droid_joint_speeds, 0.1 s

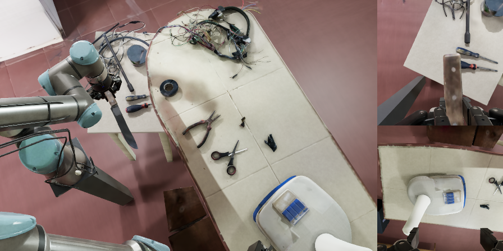R joints 44 -128 111 -95 -70 -42, 372 -333 434, 49 -2 -87, 0 100 -2, 87. L joints 96 -98 150 -142 -92 101, 268 422 24, 1 -4 -100, 100 -9 1, 26. Camera 250 -163 1149, 18 27 -95, 83 -55 0

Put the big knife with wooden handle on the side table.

[0.00, 0.00, 0.00, 0.00, 0.00, 0.00, 0.00, 0.00, 0.02, -0.02, 0.00, 0.00, 0.00, 1.00]
